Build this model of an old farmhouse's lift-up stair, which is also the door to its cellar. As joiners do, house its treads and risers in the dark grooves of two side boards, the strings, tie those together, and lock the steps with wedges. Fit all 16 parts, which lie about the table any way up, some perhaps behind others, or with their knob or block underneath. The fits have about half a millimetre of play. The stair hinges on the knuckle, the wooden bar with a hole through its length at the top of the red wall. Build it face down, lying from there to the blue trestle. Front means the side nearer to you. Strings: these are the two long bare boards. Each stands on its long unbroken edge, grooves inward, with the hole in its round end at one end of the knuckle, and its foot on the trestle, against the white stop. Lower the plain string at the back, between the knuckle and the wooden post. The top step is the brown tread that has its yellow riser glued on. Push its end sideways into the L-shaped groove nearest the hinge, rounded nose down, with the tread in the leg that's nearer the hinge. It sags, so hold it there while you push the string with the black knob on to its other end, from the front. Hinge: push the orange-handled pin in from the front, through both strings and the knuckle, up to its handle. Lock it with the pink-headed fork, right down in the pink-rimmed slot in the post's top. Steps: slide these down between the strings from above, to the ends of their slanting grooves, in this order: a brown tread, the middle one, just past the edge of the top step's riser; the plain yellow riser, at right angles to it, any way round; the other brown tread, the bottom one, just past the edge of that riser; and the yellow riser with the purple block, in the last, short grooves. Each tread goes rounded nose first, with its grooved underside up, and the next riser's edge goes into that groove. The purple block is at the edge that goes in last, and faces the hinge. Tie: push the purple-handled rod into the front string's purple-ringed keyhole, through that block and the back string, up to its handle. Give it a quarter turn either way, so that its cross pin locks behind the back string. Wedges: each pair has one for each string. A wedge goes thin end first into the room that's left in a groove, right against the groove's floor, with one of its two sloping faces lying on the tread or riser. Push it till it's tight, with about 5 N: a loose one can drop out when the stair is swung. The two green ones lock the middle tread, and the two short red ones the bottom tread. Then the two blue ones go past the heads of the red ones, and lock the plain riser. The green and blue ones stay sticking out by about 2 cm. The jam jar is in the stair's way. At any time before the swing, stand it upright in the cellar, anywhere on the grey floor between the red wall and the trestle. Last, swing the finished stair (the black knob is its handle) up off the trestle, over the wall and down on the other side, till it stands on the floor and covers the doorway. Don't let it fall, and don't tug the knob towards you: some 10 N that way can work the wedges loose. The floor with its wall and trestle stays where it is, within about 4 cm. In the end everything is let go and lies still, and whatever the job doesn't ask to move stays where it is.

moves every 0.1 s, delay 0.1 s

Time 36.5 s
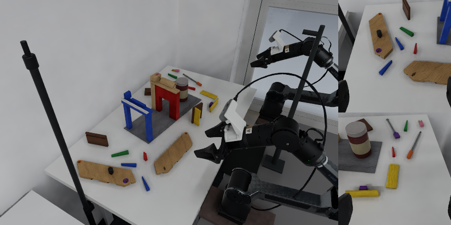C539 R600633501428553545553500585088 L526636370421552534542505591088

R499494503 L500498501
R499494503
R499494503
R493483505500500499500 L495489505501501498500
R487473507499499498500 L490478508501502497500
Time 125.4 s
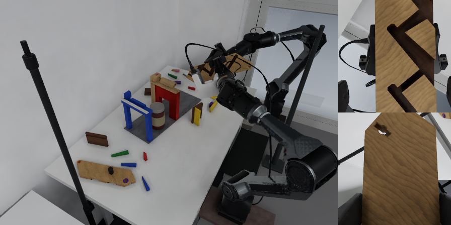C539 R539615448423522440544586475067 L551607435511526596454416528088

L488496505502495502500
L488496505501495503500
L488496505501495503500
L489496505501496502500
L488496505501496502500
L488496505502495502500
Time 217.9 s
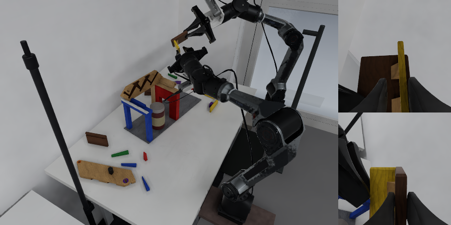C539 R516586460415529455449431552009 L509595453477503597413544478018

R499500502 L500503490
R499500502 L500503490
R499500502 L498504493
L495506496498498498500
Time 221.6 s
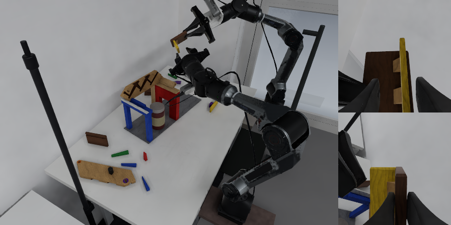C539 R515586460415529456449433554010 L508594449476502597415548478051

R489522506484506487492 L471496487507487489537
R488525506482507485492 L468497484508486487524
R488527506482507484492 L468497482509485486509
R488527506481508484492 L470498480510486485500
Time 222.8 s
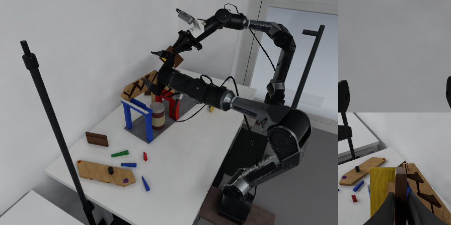C539 R505606466419542458453498588010 L478601427431505572468588463087

R495526506482509485492 L487507480510491487500
R495525505481510485492 L489508480510491487500
R496524505482510485492 L491508481510492488500
R497524505482510485492 L493509482511492488500
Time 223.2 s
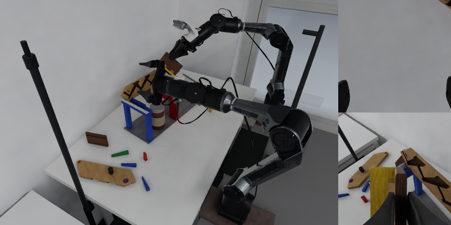C539 R502613468421546459465522591010 L473609418422515561493595468087

R497524506482510485492 L494509483511492488500
R498524506482510485492 L495510484511493487500
R499524505482510485492 L496510485511493487500
R500524504482510485492 L498511487511494488500
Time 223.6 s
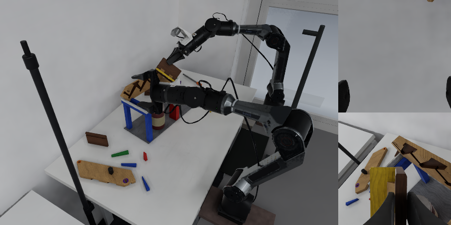C539 R499621471424550460485546587010 L470618409418528550521596480087

R500523504482510485492 L499511488511494489500
R501523504483510486492 L500510489511494489500
R501523504483510486492 L501509489511494489500
R502523504483510485492 L502508491511495490500
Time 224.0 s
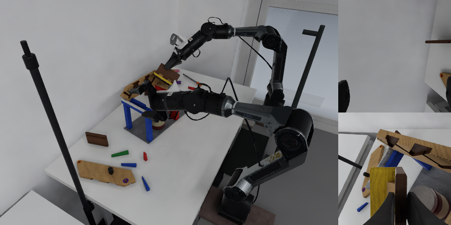C539 R497628474426554460504563578010 L472628404422541546544590494087

R502521504483510486492 L502508492511495490500
R504515501488507489492 L500501496508496496500
R506513500489506490492 L499499497508496497500
R506513500490505491492 L499498497508496498500
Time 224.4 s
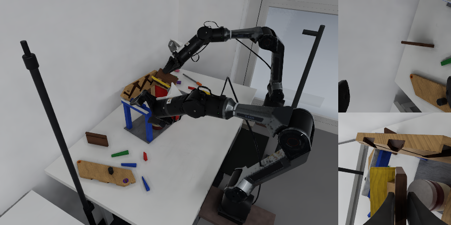C539 R496634476427556461519572567010 L475634402426549546558582504087

R506513500491505491492 L499499497508496497500
R506510499493503493492 L497496497506497500500
R506508499494502494492 L496496498505498501500
R506507499495502494492 L496495498504498502500
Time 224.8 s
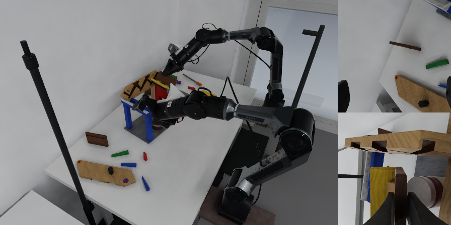C539 R495637477428558461529576559010 L478637402430554547565574513087

R506508499494502494492 L497496498504498501500
R506508499494502493492 L497497498505497500500
R506508499494502493492 L497498498505497500500
R507505498496501495492 L495496498503498502500
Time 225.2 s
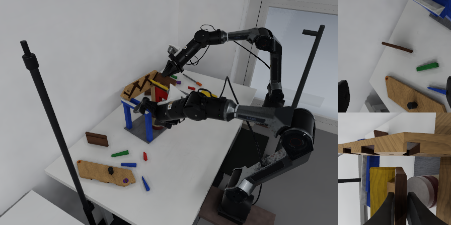C539 R495640478429559461536578552010 L480639402433556549570569518087

R508501496498499497492 L493493498502498504500
R508499495500497498492 L492492498500498506500
R508499495500497498492 L492491497500499507500
R508499495500497498492 L491491497500499507500
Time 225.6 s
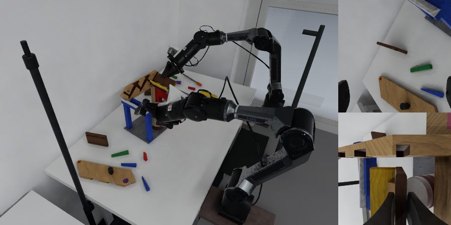C539 R494641479430559461539578549010 L481640402434557549573566520087

R509498495500497498492 L491491497500499507500
R509498495500497498492 L491492498500498507500
R508498495500497498492 L491492498499498507500
R508498495500497498492 L491492497499498507500
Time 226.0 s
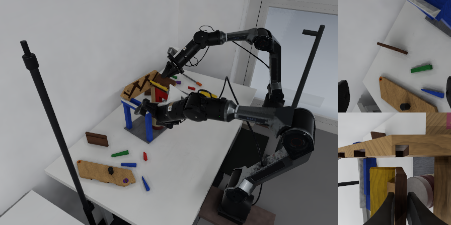C539 R494641479430559461539578549010 L481640402434557549573566521087

R509498495501497499492 L491491498499499507500
R509498495501497499492 L492491499500499507500
R509498495501497499492 L492491499500499507500
R509498495501496499492 L491491499500499507500
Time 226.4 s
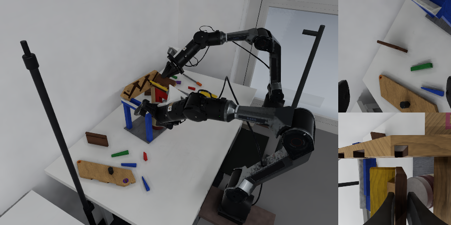C539 R494641479429559461539578548010 L481640401434557549572566520087

R509498495501496499492 L491491499500499507500
R509497495501496498492 L492491499500499507500
R509497495500497498492 L491491499500499508500
R509497494500497498492 L491491499500499508500
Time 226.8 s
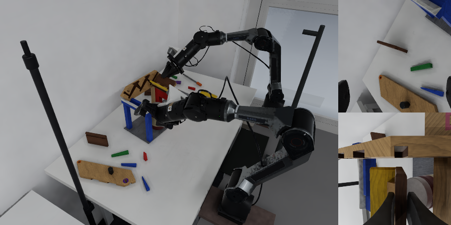C539 R494641479429559461539578548010 L481640401434557549573566521087

R509498494501496498492 L491490499500499508500
R509498494501496499492 L491490499500499508500
R509497494501496499492 L491489499500499508500
R509498495501496499492 L491489499500499508500
R509498494501496498492 L491489499500499508500
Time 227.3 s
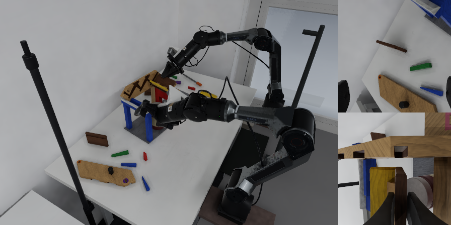C539 R494641479429559461539578548010 L481640401434558549573565521087

R509498494501496498492 L491490499500499508500
R509498494501496498492 L491490499500499508500
R509498494501496499492 L492491499499500507500
R509497494501496499492 L492492499499500507500
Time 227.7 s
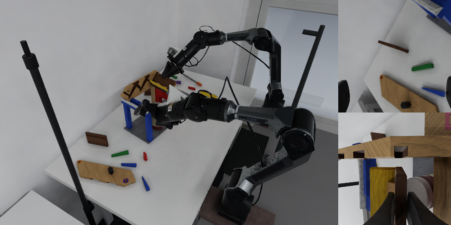C539 R494641479429559461539578548010 L480640401434557549572566521087

R509498494501496498492 L492492499500499506500
R509498494501496498492 L492492499500499506500
R509498494501496498492 L492492499500499506500
R509498494501496498492 L492492499500499506500
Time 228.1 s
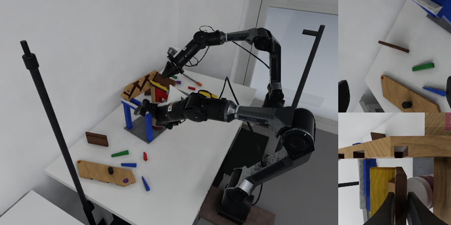C539 R494641479429559461539578548010 L480640401434557549572567520087

R509498494501496498492 L492492499500499506500
R509497494501496499492 L492492499500499506500
R508497495500497499492 L492492499500499506500
R506496496 L493493499500499505500
R506496497 L496496500500499503500
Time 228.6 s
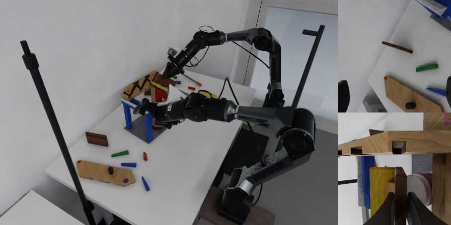C539 R495641478431560460540578549010 L479638401431554549569569521088

R506496497 L498498500
R506496497
R506496497
R506496497
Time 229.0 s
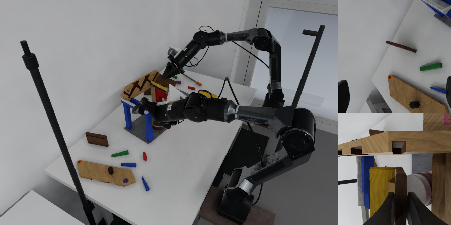C539 R495641478431560460540578549010 L478638401431554548568570520088

R506496497
R505497497
R503499498
hold
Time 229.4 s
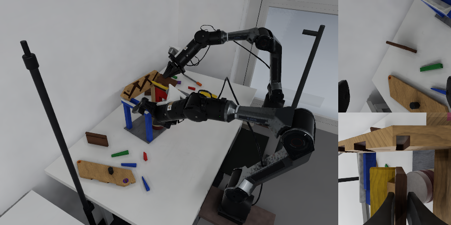C539 R496640478431560460539578550010 L478638401430553548568570521088

hold
hold
R497501503 L505505501505499494500
R493501506499500499492 L510510502509498488500
R493501506 L515513503513497483500
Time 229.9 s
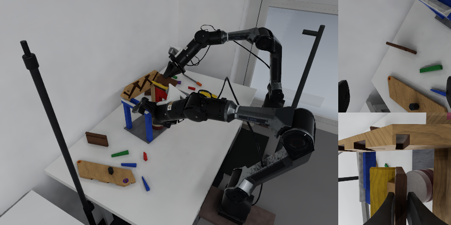C539 R496640478431560459538578550010 L479638402432553550570567525088

R494502504 L518515504514498480500
R496504502 L520513506515499480500
R497504501 L522510508516500480500
R497503501 L523506511517500481500
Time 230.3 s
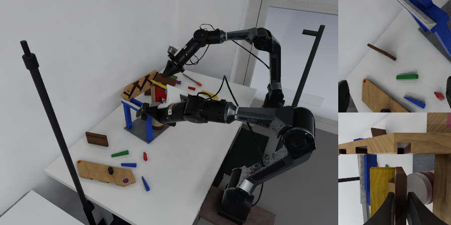C539 R495640479431560459539578550010 L484642404440557556580547537088

R498502501 L524504512518501481500
R498501501 L524500514519502482500
R498501501 L525497515520502482500
R498501501 L525493517521504483500
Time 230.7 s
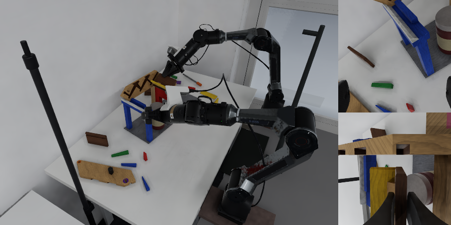C539 R495640479431560459539578549010 L490642408448554566585526546088

R499501501 L525490518522504483500
L524487518521505484500
L523485517520506487500
L521486515518507489500
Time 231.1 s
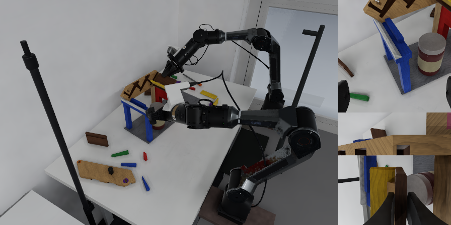C539 R495640479431560459539578549010 L493639412452548574586507551088

L519490512513507491500
L518491512511507493500
L518490511511507493500
L518489511512507493500
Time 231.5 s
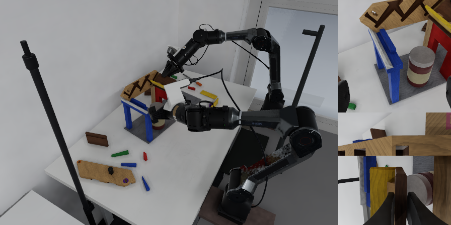C539 R495640479432560459539578549010 L495635413454542578586497552088

L518489512512507493500
L518488512512508494500
L518489512511508494500
L517491510509508495500
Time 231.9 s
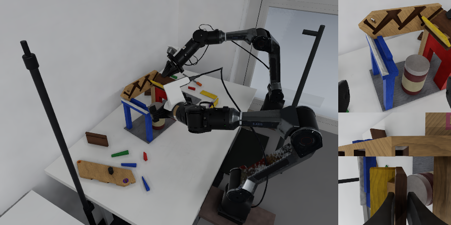C539 R494640479432560459539578549010 L495633415455538581585491552088

L517494510507508496500
L516495509506508496500
L516495509506508496500
L516495509506508497500
L516495509506508497500
L516495509506508497500
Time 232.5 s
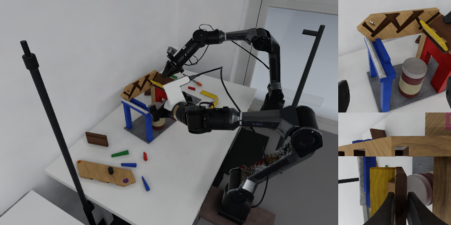C539 R494640479432560459539578549010 L496633415455537582585489551088

L516495509506508497500
L516495509506508497500
L516495509506508497500
L516495509505508497500
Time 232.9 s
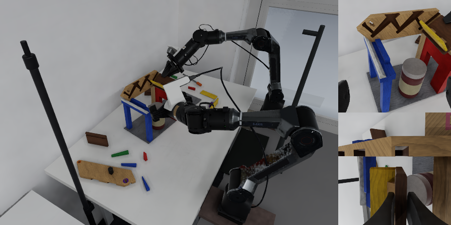C539 R494640479432560459539578549010 L496633415455536582585489551088

L516495509505508497500
L516495508505508496500
L515495508505508497500
L516495509505508497500
L516495509505508497500
L516495509506508497500
L515495508505507497500
L515495508505508497500
L515495508506507497500
L515495509505508497500
L516495509505508497500
L515495509506508497500
L515495508505507497500
L515495509505508497500
L515495509506508496500
L515495508505507497500
L515495509505508497500
L515495509505508497500
L515495508505507497500
L515495508505507497500
L515495508505507497500
L514496508505507496500
L514496508505507496500
L514496508505507496500
L514496508505508497500
L514496508505508497500
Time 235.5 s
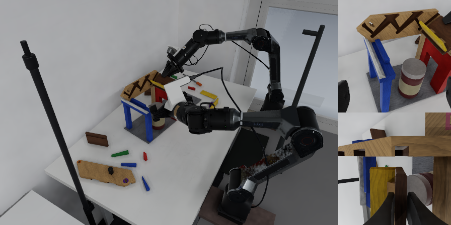C539 R494640479432560459539578549010 L496632415456536582585489551088

L514496508505507497500
L513497508504507497500
L512497508504506497500
L512497508504506497500
L512497507504506497500
L512497507504506498500
L512497507504506498500
L512497507504506497500
L512497507504506497500
L512497507504506497500
L512497507504506498500
L512497507504506498500
L512497507504506498500
L512497507504506497500
L512497507504506497500
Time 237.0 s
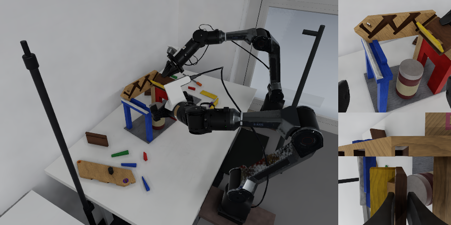C539 R494640479432560459539578549010 L497632415457535583586487550088

L511498506503506498500
L510498506503505498500
L509498506503505498500
L509499505502505498500
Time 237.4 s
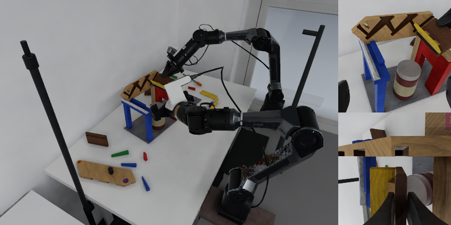C539 R494640479432560459539578549010 L497632416458535584586486549088

L509499505502505498500
L509499505502505498500
L509499505502505498500
L509499505502505498500
L509499505502505498500
L508499504502504499500
L505499503502503499500
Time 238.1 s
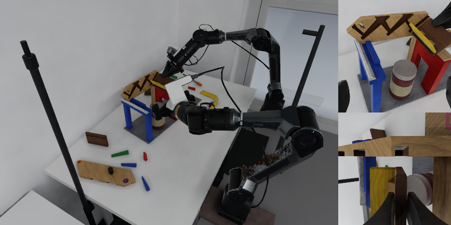C539 R494640479432560459539578549010 L499631417461534585587485546088

L503497502503502499500
L503494502505501498500
L503492503506501497500
L503491503507501497500
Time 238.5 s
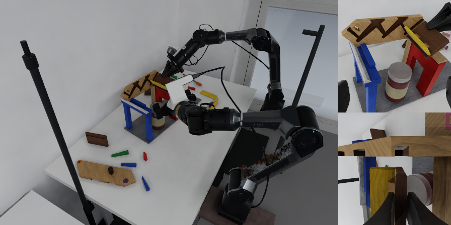C539 R494640479432560459539578549010 L500630417462532587588483545088

L503493503506501497500
L502496502504501498500
L502498502
L502500501
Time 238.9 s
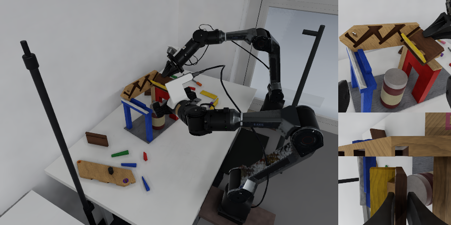C539 R494640479432560459539578549010 L500628418462529588587479544088

L502500501
L502500501
L502500501
L502500501
L502500501
L502500501
hold
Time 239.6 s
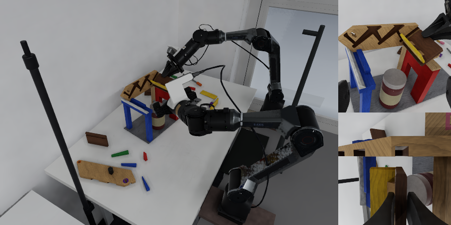C539 R494640479432560459539578549010 L501628418463528589588478543088

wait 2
R498501501
R497501502
R496501503
R496501503
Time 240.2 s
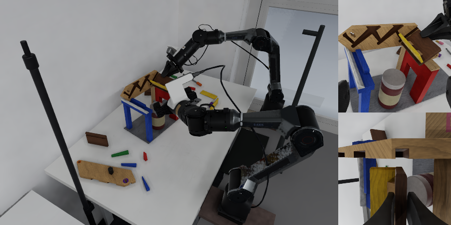C539 R494641479431560459539578549010 L501628418463528589588478543088

R497500502
hold
hold
hold
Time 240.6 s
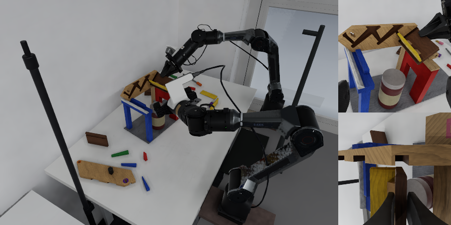C539 R493641480432560459539578549010 L501628418463528589588478543088

hold
R499500501
R498500502500499500492
R497501503
R497501503
R499501503
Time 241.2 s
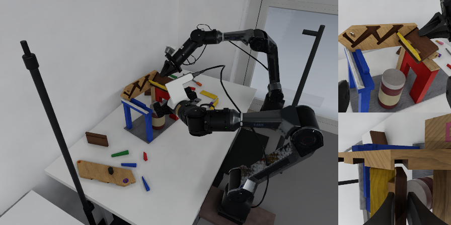C539 R492641481432560459539578549010 L501628418463528589588478543088

R501500502
R501498501501499500492
R500498500
R499497498
